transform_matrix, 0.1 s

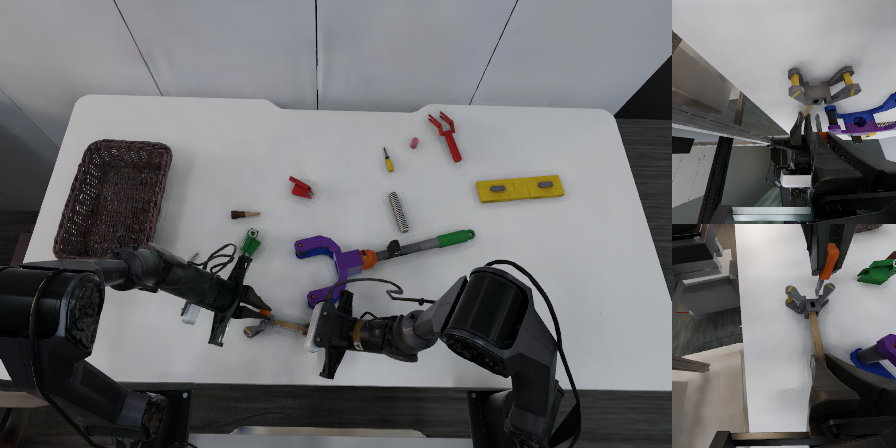R 153 40 22, 18 70 -69, 97 -25 0, 9. L 175 133 85, -18 -70 -70, 97 -24 -1, 9. Camera -9 15 903, 41 -3 -91, -1 -100 3
right matrix: 0.174 0.968 0.181 0.153 0.668 -0.251 0.700 0.040 0.723 -0.001 -0.690 0.022; gripper: 0.009
left matrix: 0.165 0.970 -0.180 0.175 0.675 -0.244 -0.696 0.133 -0.719 -0.006 -0.695 0.085; gripper: 0.009

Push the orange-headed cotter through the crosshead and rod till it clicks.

right matrix: 0.174 0.968 0.181 0.153 0.667 -0.252 0.701 0.040 0.724 -0.001 -0.689 0.022; gripper: 0.000
left matrix: 0.166 0.970 -0.179 0.175 0.675 -0.244 -0.697 0.133 -0.719 -0.005 -0.695 0.083; gripper: 0.000
